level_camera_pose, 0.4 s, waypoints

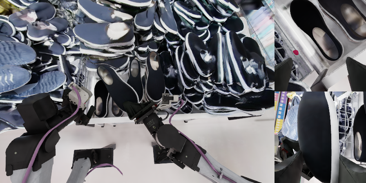R -23 437 113, -54 11 83, 34 93 10, 42. L -214 500 122, 31 65 69, 82 19 -55, 79. Camera 764, 2 94 35, 100 -3 0
R494609278446511583534593510042 L446625281531565569582519445079

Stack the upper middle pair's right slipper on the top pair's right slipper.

R499613286492500600511599501027 L445652292497583556599508493080
